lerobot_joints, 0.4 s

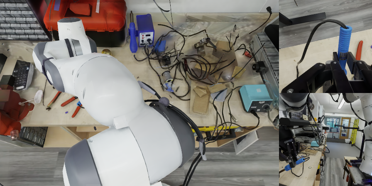R joints 0 24 27 -100 2 106 39, 501 274 206, -35 7 -93, 23 97 -1, 21. Camera 151 28 936, 45 0 -89, 0 -100 0
{"j1.pos": -0.1, "j2.pos": 23.6, "j3.pos": 27.1, "j4.pos": -100.4, "j5.pos": 2.0, "j6.pos": 105.7, "j7.pos": 38.8, "grip.pos": 24}

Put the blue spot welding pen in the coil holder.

{"j1.pos": 0.7, "j2.pos": 29.4, "j3.pos": 26.4, "j4.pos": -94.6, "j5.pos": 0.2, "j6.pos": 105.1, "j7.pos": 38.4, "grip.pos": 0}
